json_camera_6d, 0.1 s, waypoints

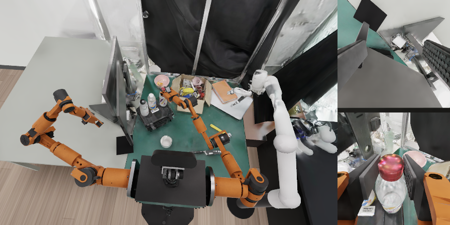R -44 -182 1391, -42 -42 80, 87 -42 24, 31. L -438 43 1108, 1 19 98, -73 -67 14, 73. Camera 1469, 1 -48 -88
{"right": {"position": [-0.044, -0.182, 1.391], "rotation": [-0.236, -0.804, -0.546, 0.875, -0.421, 0.240], "gripper": 0.031}, "left": {"position": [-0.438, 0.043, 1.108], "rotation": [-0.684, 0.717, -0.133, -0.730, -0.670, 0.135], "gripper": 0.073}}

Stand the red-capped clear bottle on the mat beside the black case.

{"right": {"position": [-0.044, -0.184, 1.386], "rotation": [-0.230, -0.811, -0.538, 0.881, -0.408, 0.239], "gripper": 0.024}, "left": {"position": [-0.438, 0.044, 1.109], "rotation": [-0.684, 0.717, -0.136, -0.730, -0.670, 0.136], "gripper": 0.073}}
